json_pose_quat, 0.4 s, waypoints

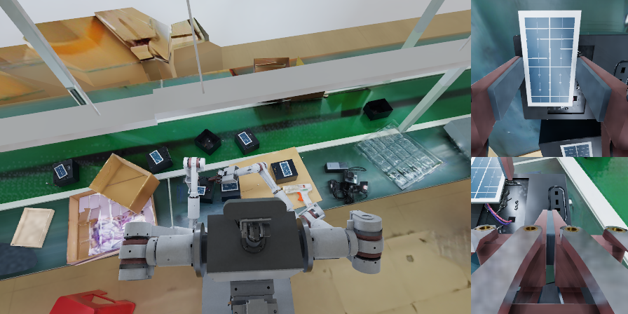R 472 178 92, 14 76 -63, 98 -18 0, 0. L 410 259 102, 1 0 -100, 99 -17 1, 49. Camera -162 45 1423, 50 -1 -86, -4 -100 -2
{"right": {"position": [0.472, 0.178, 0.092], "rotation": [0.276, -0.693, -0.579, -0.329], "gripper": 0.000}, "left": {"position": [0.410, 0.259, 0.102], "rotation": [0.003, 0.764, 0.645, 0.001], "gripper": 0.049}}

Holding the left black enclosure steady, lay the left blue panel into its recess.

{"left": {"position": [0.424, 0.229, 0.091], "rotation": [0.003, 0.764, 0.645, 0.000], "gripper": 0.046}}
